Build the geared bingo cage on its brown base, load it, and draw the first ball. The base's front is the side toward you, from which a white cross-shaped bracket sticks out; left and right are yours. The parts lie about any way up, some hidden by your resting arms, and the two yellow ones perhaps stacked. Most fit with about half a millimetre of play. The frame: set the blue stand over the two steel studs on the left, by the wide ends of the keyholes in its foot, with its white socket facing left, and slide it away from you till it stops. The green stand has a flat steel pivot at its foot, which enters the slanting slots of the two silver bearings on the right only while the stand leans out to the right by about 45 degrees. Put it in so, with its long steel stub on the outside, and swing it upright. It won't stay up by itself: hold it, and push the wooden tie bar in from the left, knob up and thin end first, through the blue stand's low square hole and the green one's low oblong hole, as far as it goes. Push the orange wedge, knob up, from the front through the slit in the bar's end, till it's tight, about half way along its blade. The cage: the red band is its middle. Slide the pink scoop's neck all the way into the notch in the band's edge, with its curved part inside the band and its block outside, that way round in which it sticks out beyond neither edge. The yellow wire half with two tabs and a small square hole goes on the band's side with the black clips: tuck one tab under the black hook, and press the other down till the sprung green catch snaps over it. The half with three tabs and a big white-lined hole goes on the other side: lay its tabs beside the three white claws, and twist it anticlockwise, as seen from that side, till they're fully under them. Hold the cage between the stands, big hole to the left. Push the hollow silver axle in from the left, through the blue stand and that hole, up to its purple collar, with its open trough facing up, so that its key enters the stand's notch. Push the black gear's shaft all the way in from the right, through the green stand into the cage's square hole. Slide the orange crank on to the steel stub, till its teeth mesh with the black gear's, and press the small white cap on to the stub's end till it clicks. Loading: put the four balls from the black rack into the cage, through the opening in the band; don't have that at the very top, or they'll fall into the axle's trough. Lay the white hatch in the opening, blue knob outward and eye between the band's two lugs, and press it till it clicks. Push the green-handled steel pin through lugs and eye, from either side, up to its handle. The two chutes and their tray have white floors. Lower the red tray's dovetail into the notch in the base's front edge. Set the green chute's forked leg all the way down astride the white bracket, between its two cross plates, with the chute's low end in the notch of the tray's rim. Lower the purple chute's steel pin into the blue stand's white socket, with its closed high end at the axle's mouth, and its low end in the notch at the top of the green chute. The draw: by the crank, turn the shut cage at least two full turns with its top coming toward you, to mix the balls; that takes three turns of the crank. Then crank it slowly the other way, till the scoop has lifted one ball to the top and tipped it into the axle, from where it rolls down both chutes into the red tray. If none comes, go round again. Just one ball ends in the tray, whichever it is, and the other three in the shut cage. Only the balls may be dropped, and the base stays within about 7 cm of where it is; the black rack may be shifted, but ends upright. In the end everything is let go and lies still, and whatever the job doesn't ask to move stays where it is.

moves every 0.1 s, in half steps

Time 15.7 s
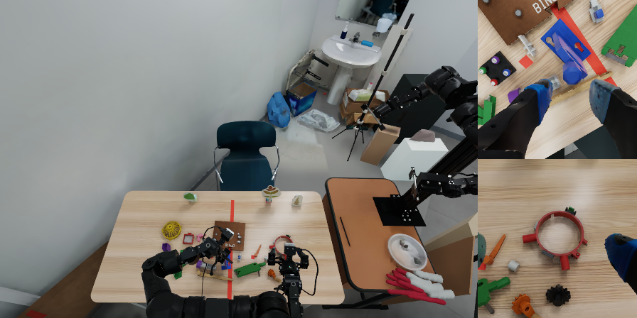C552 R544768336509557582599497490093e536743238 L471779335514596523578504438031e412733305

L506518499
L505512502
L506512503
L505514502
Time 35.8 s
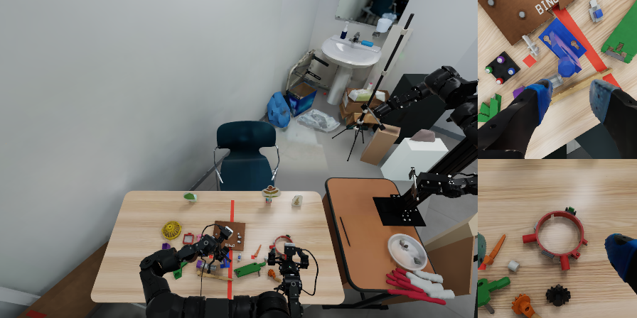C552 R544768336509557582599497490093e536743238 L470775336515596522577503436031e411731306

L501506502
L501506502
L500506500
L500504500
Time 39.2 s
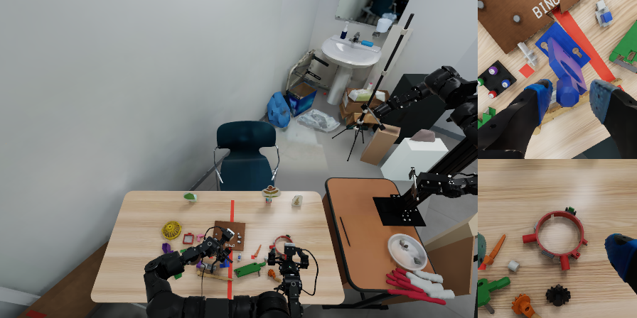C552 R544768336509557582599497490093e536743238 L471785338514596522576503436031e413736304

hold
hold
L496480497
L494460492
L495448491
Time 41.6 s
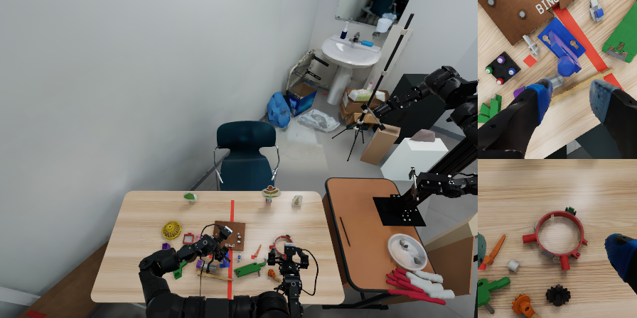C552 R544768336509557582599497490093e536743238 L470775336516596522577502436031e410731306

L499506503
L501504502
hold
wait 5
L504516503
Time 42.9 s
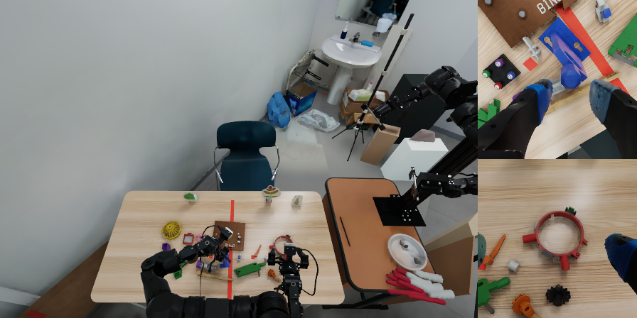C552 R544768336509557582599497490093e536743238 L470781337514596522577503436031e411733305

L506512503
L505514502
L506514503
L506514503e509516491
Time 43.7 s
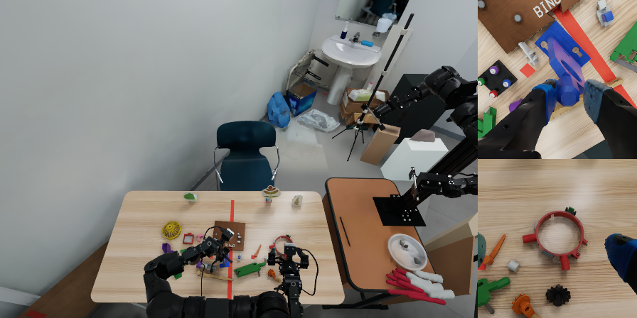C552 R544768336509557582599497490093e536743238 L471785338514596522576503436021e413736304

L501498502500500500480
L501498502502500499480
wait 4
L499500503500500500514
L501500502500500500512
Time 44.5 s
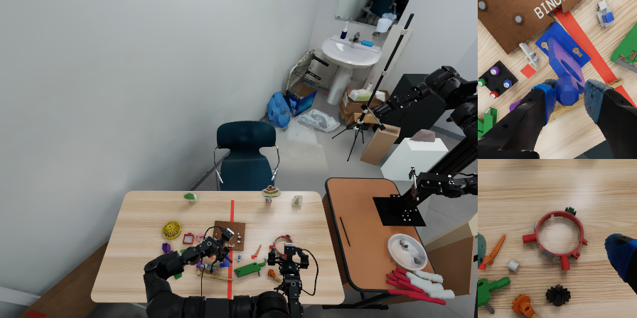C552 R544768336509557582599497490093e536743238 L471785338515596523576504436026e413736304

L500500500500500500509
L500500500
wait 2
L497480495
L493462490
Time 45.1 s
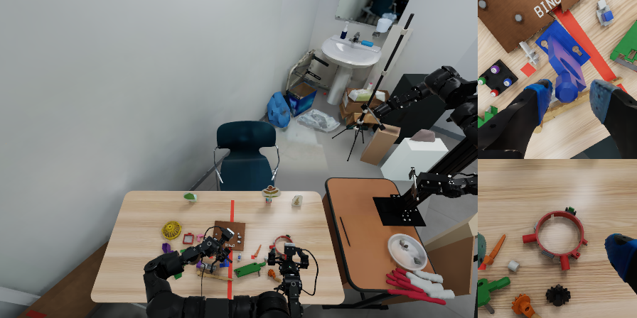C552 R544768336509557582599497490093e536743238 L471783337514596522576504435031e413735304

L495448491
L490448494
L495468496
L498488501
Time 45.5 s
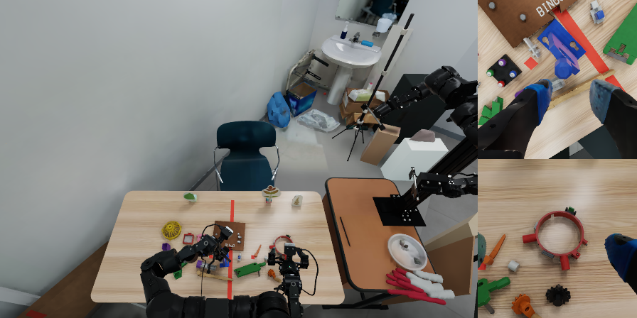C552 R544768336509557582599497490093e536743238 L470776336515596523576504435031e411733305

hold
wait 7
L496486502
L491474505
L497484506
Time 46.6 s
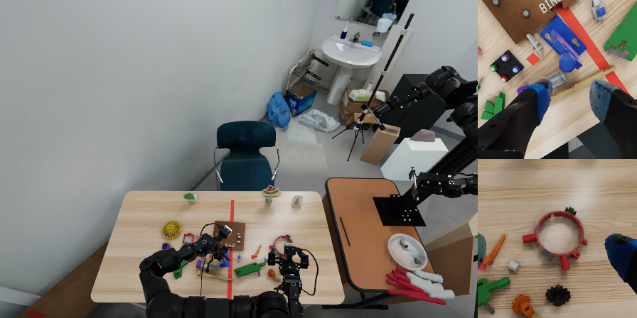C552 R544768336509557582599497490093e536743238 L469773337515596523576503436031e410731306

L502504504
L503514501e497492504
L504518500e497492504
L499512503
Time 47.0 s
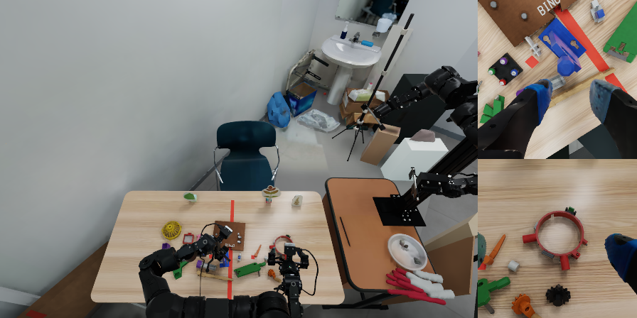C552 R544768336509557582599497490093e536743238 L469775337515596522576503435031e410730306

L499508503
L501506502
L500506500
L502504499
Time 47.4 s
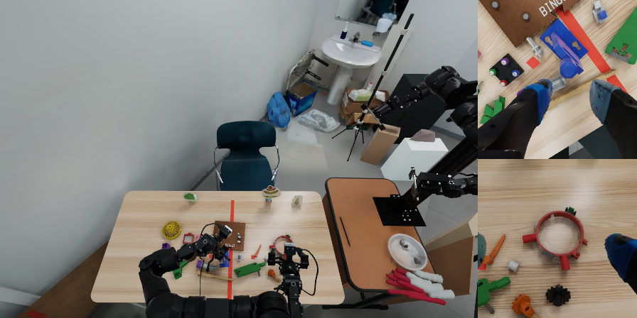C552 R544768336509557582599497490093e536743238 L469775337515596523576503435031e410730306

L502504499
L502504499
L502504499
L501504497
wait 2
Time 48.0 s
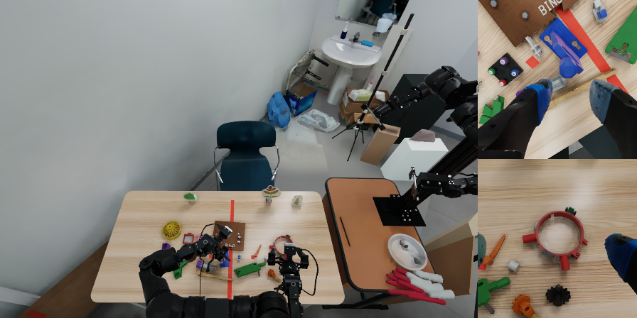C552 R544768336509557582599497490093e536743238 L469776337515596523576503435031e410731306

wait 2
L504514503
L506526503
L505530502
L507518501
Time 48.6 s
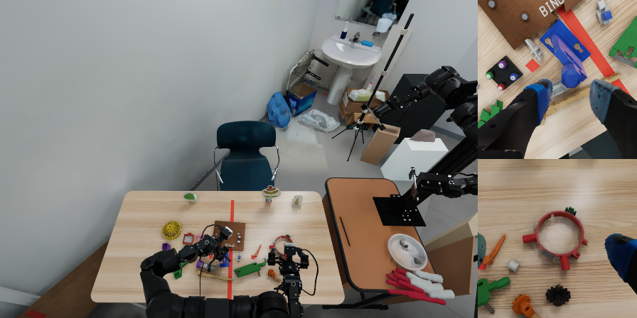C552 R544768336509557582599497490093e536743238 L470780338515596523577504436031e411732305

L504512503
L504514503
L504516500
L504516503
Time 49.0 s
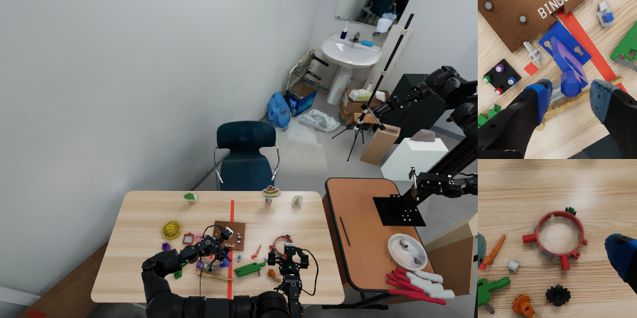C552 R544768336509557582599497490093e536743238 L470783339515596523577504436031e412733305

L504514503
L504514503e509516491
L503508501497502499468e507514492
L504502498497500499468
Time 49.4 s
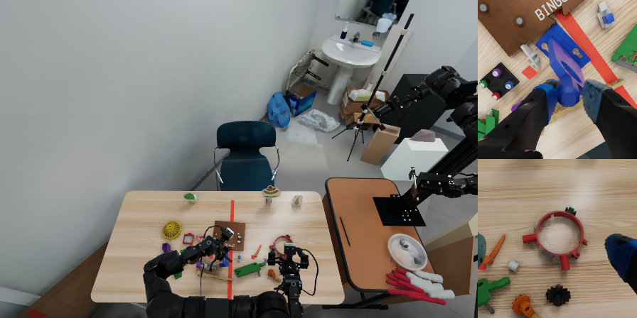C552 R544768336509557582599497490093e536743238 L471785339515596522576503435020e413735304

L499500503500498500481
L500500500500500500481
L500500500500500500481
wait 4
L500500500500500500514
L500500500500500500512
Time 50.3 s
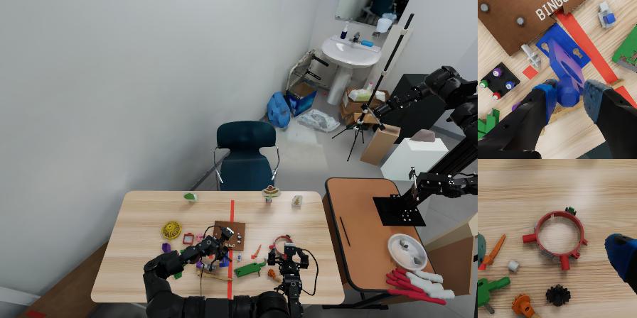C552 R544768336509557582599497490093e536743238 L471785339515596522576503435025e413735304

L500500500500500500510
hold
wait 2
L498480496
L494460492
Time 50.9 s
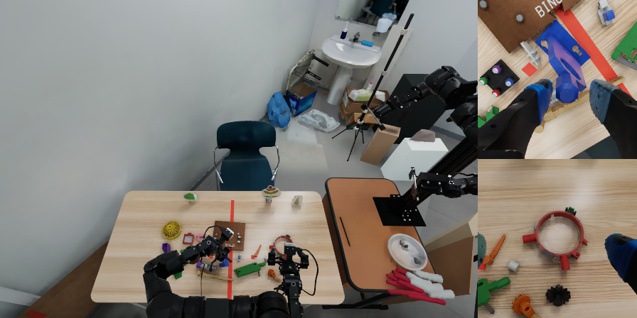C552 R544768336509557582599497490093e536743238 L471783338515597521576503435031e413735304

L494446494
L489446497
L494468497
L498488501
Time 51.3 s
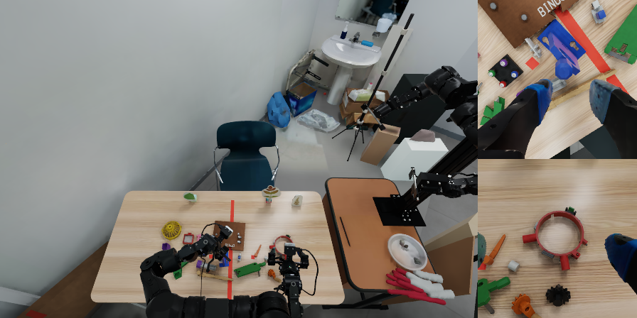C552 R544768336509557582599497490093e536743238 L470776337515596523575503434031e411732305

hold
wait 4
L492470497
L484440495
L492458506
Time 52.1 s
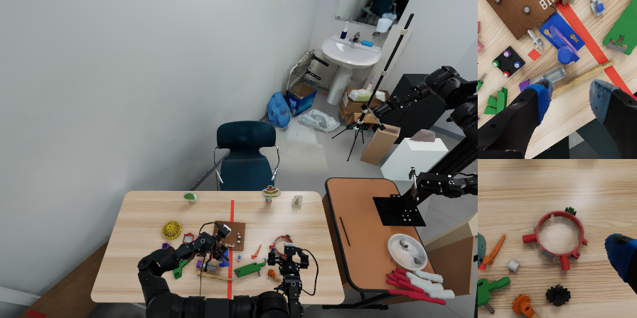C552 R544768336509557582599497490093e536743238 L468769336515596522576503435031e409730306

L501496506e492482506
L503518501e496488505
L497516506
L499514507
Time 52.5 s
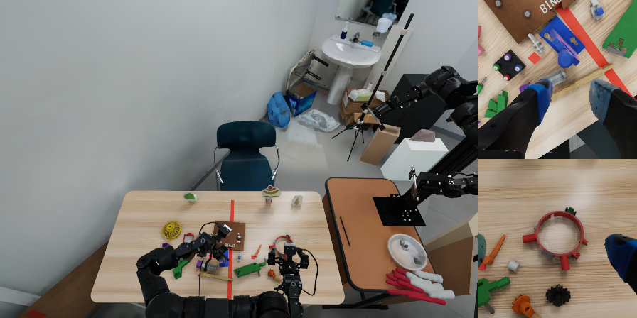C552 R544768336509557582599497490093e536743238 L468771337515596522576503435031e409728307

L499512503
L500510500
L501508502
L501506502
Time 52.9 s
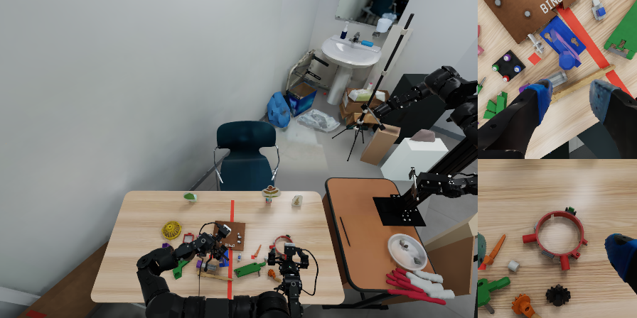C552 R544768336509557582599497490093e536743238 L468772337515596522576503435031e409728307

L501506502
L501504502
hold
hold
hold
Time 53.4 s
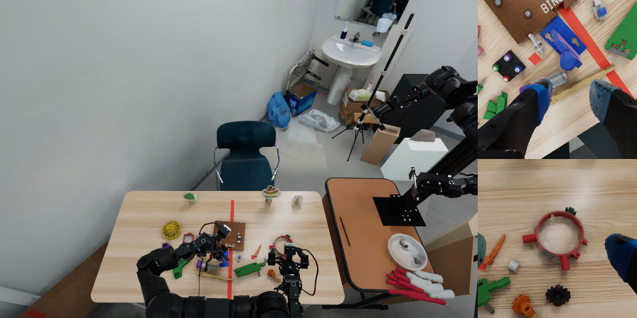C552 R544768336509557582599497490093e536743238 L468773337515596522576503435031e409729306

hold
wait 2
L504516503
L506528503
L507530501
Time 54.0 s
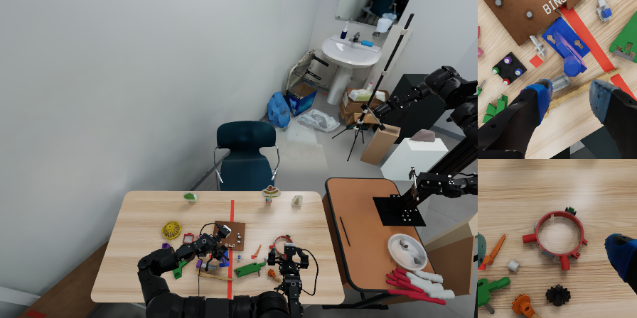C552 R544768336509557582599497490093e536743238 L468776338515596523576504435031e409730306

L509516500
L505512502
L505514502
L505516502
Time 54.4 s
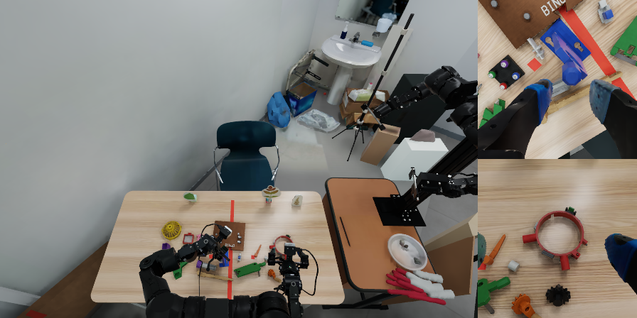C552 R544768336509557582599497490093e536743238 L469779338515596522576504435031e410731306

L505514502
L505514502
L505514502e510516493
L505508502499500498469e508514494
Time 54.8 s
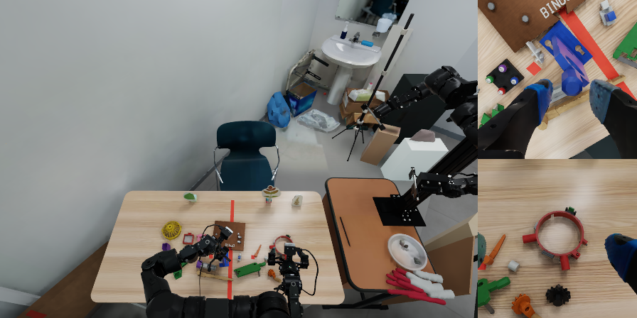C552 R544768336509557582599497490093e536743238 L469782339515596523576504435024e411733305

L504502500498498496469
L503498501499498498482
L502498499500500500485
L502498499500500500485
L503498501500500500485
hold
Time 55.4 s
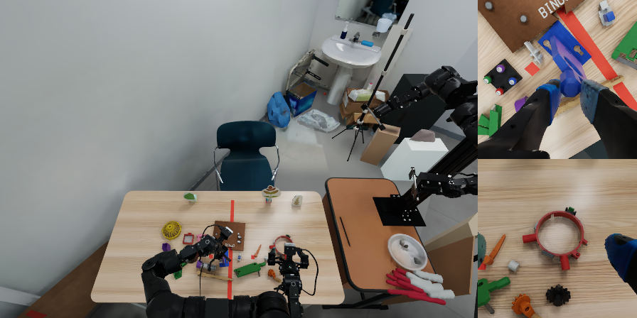C552 R544768336509557582599497490093e536743238 L470783339515596522576503435016e412733305

hold
hold
hold
L500476500
L500454500
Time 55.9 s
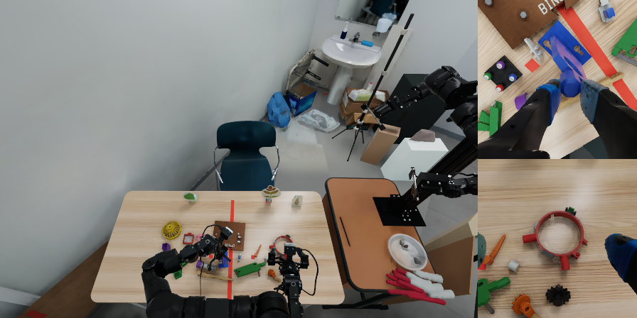C552 R544768336509557582599497490093e536743238 L469781338514597521576503435016e412733305

L494448531503504496490
L483458559504510498490
L475472560503508501490
L475482560503508501490
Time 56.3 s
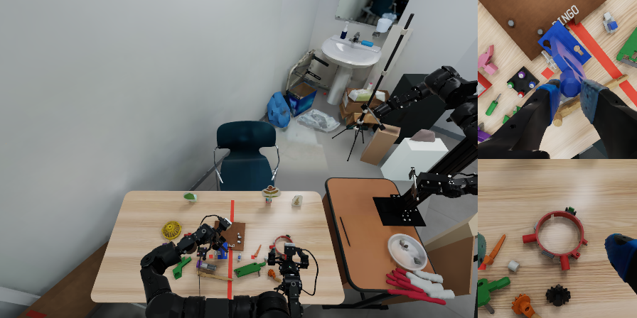C552 R544768336509557582599497490093e536743238 L468773347517596520571503429016e412728309

L477490555500510500490
L477492555502506499490e502472517
L488490545502506499490e504474516
L489494531
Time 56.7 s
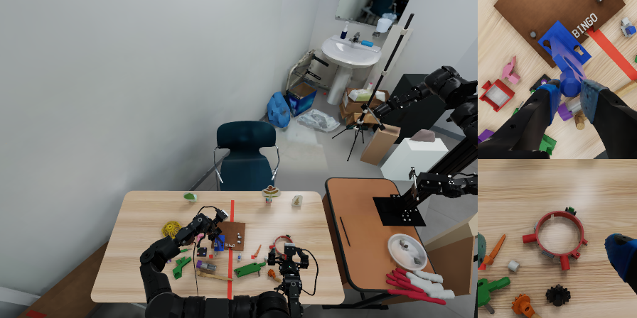C552 R544768336509557582599497490093e536743238 L464772356518596520567503426016e412725311

L491502521500504500490
L493508517
L493508517
L497506515503502501490
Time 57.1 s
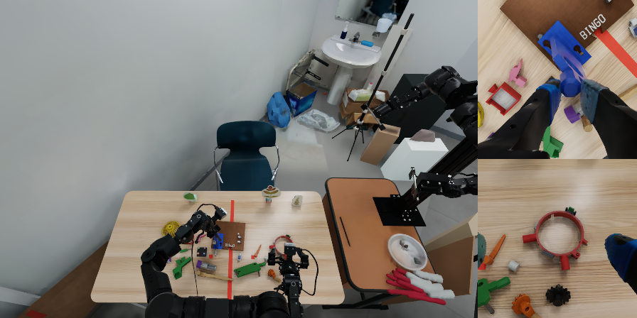C552 R544768336509557582599497490093e536743238 L462773359518596519566502425016e413724312

L497506515503504501490
L495506516
L495504512
L497500508502502499490
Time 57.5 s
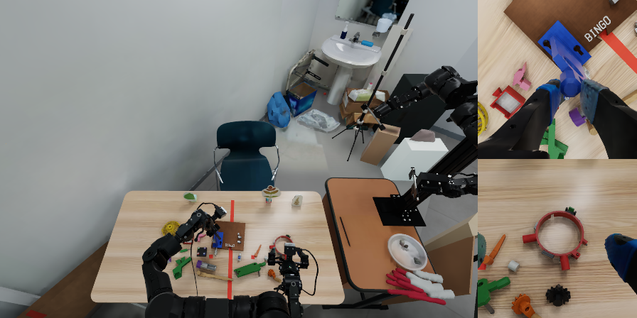C552 R544768336509557582599497490093e536743238 L462775361518596519565503424016e414724312

L499500507
L499500507
L498500505
L500498504
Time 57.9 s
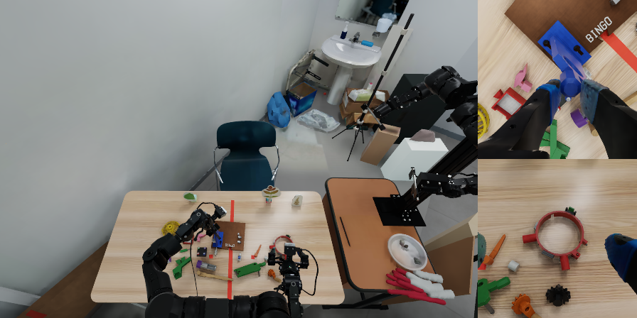C552 R544768336509557582599497490093e536743238 L462775361519596519564502423016e414724312

L500498504
L499498503
hold
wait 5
L502504499498502501490
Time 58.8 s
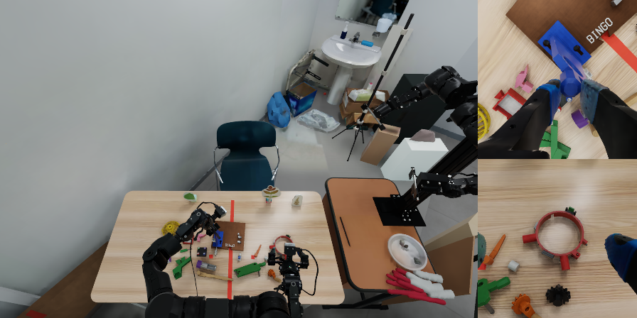C552 R544768336509557582599497490093e536743238 L462775361519596519564503423016e414724312

L504510498
L504510498
L504508498500502500490
L504508498
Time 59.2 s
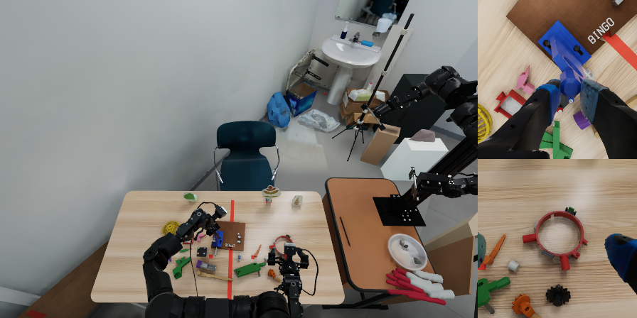C552 R544768336509557582599497490093e536743238 L462776362519596519563503422016e415724313

L503508496
L503506496
L503504496
L503504496
L503504496
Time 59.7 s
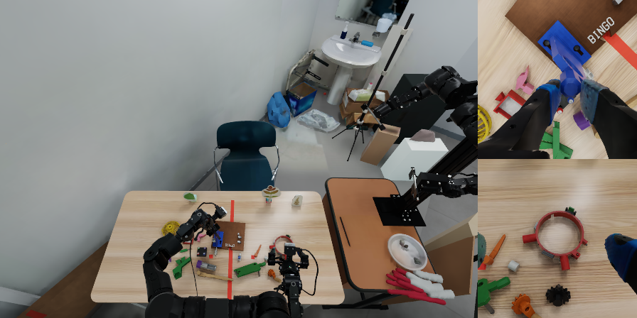C552 R544768336509557582599497490093e536743238 L462776362519596519563503422016e415724313

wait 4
L500502500
L499504503501498502490
L498506501
L500506500
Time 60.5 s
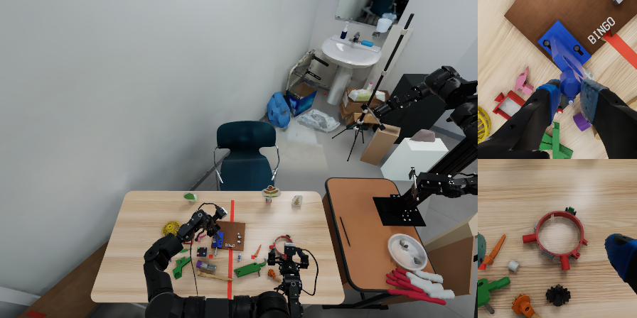C552 R544768336509557582599497490093e536743238 L462777362518596519563504422016e415725313

L500506500
L500506500
L500510500
L498512501
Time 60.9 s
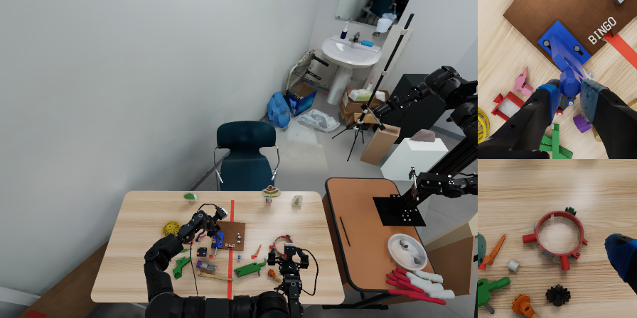C552 R544768336509557582599497490093e536743238 L462779361518596519563504423016e415726312

L500508500
L498504501e504512495
Le504512495
L500500500
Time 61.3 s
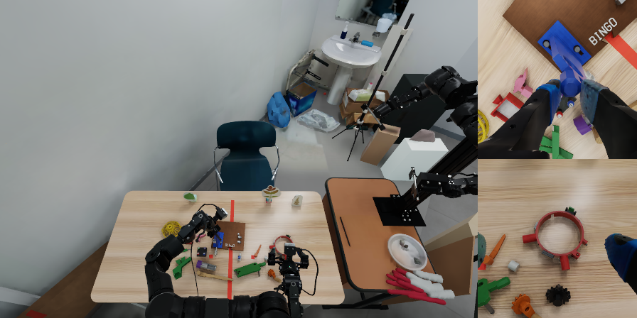C552 R544768336509557582599497490093e536743238 L462780362518596520563504423016e416727312

hold
hold
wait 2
L500500500500500500520
L500500500500500500520
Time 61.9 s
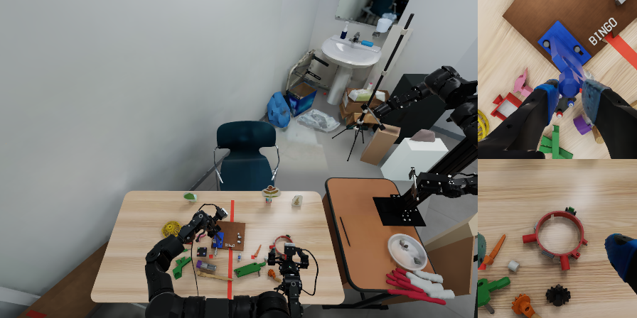C552 R544768336509557582599497490093e536743238 L462780362518596520563504423025e416727312

L500500500500500500516
hold
hold
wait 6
L495478496
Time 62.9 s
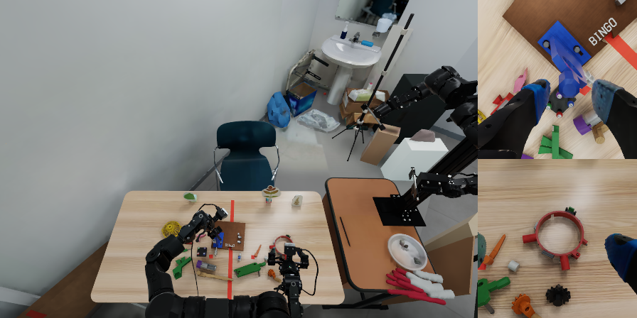C552 R544768336509557582599497490093e536743238 L462779361518597519563504423035e415727311

L489456492
L490480472518480491500
L483516455535458484500
L489560427535456481465
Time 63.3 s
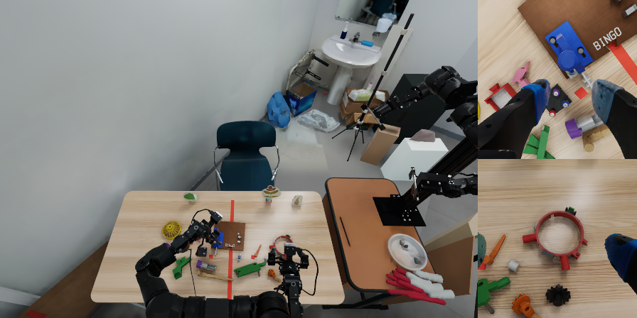C552 R544768336509557582599497490093e536743238 L459778357519590539578510439028e407731303

L500570428538458478465
L504578439541460479479
L502586449543462482500
L508590469548468484500e549582392
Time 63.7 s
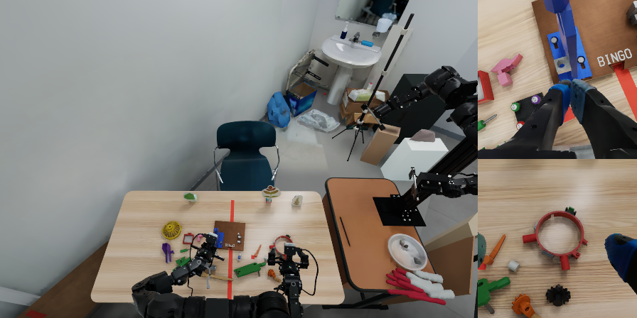C552 R544768336509557582599497490093e536743238 L460792349515566573594514468000e406743285

L512596480551470485500e586584389
L504586498536474488500
L499570514524482494500
L496532522515488499500
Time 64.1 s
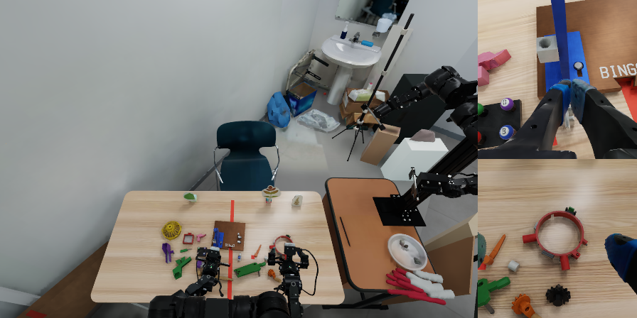C552 R544768336509557582599497490093e536743238 L462805349508544589598512485000e421754273

L497516508504494500500e530510489
L498502505e515506485
hold
L499504498
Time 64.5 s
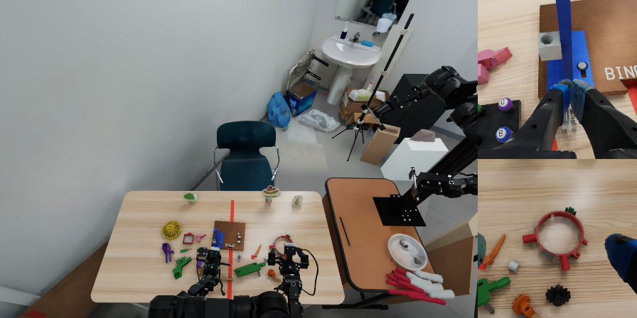C552 R544768336509557582599497490093e536743238 L462806351506542590598512487000e424755271

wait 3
L501498506
L502498512
L501498511
L500496513
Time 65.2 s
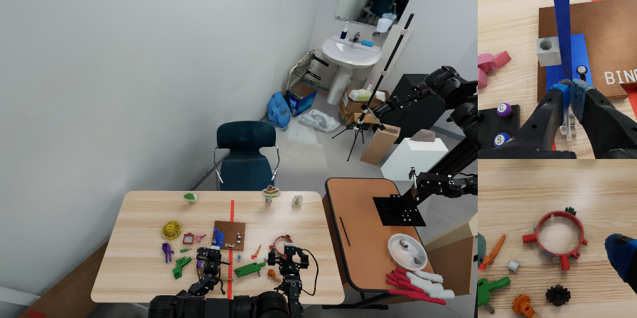C552 R544768336509557582599497490093e536743238 L462806352507542590598512487000e425755272

L500498513
L500498513e513504495
L500500513e517504493
L498502510
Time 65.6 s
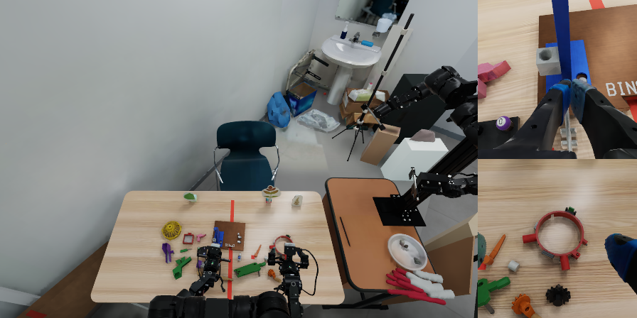C552 R544768336509557582599497490093e536743238 L462806355507542591598512487000e427756272

L498504505
L500502509
L501500515
L500498513
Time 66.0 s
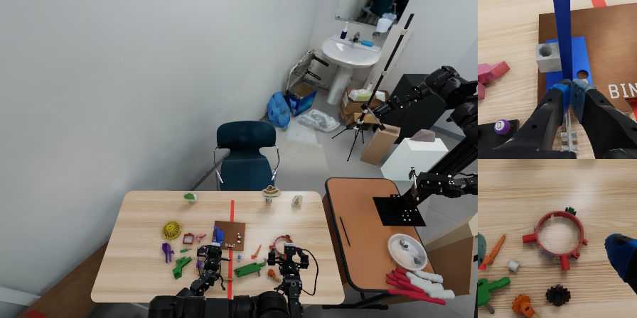C552 R544768336509557582599497490093e536743238 L462806356507542590598512487000e428756273

L499498507
L500500500
hold
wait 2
R482522487491508525460 L496496475
